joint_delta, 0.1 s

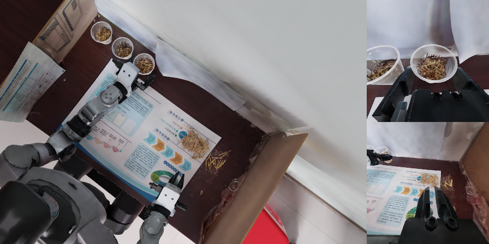R joints 32 -50 -9 -49 57 28 -17, 218 -198 106, 85 14 -50, 16 -99 1, 10. L joints -32 -3 0 17 0 31 6, 416 89 32, 90 -7 -44, -8 -100 0, 66. Camera 288 -172 1187, 5 5 -100, 61 -80 -1

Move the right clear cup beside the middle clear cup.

R500500500500500500500501 L531499488441503528499501
